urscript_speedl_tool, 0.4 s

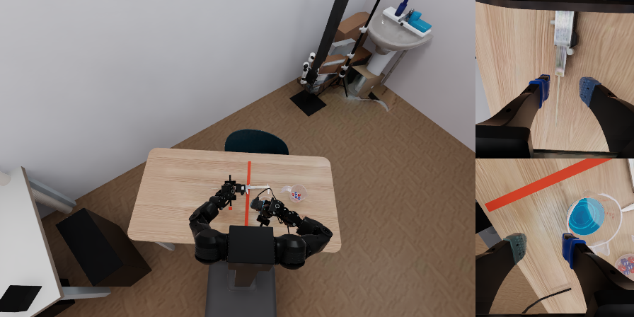R 127 1197 320, -19 98 10, 44 -1 90, 43. L -31 1286 493, 8 90 44, 3 44 -90, 38. Camera 1347, 0 88 47, 100 0 0

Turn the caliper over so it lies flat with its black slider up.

speedl(in_tool([0.001, 0.000, -0.001, 0.00, -0.01, -0.01]), a=5) # right
rq_move(143) # right
speedl(in_tool([0.001, -0.003, 0.021, 0.00, 0.01, 0.00]), a=5) # left
rq_move(174) # left
